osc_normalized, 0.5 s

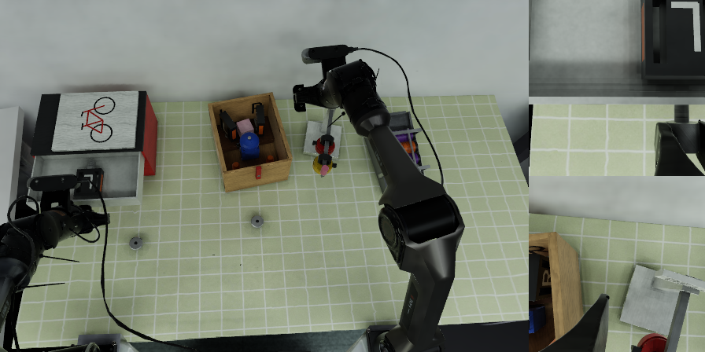R 514 -194 185, 47 -2 -88, 7 -100 6, 100. L 285 323 107, 44 1 -90, 2 -100 0, 20. Camera -1 -7 909, 41 -6 -91, -5 -100 4

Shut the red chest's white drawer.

[-0.136, -0.357, -0.052, -0.023, 0.080, 0.036, -1.00, 0.180, 0.005, 0.006, 0.000, 0.000, 0.000, 0.77]
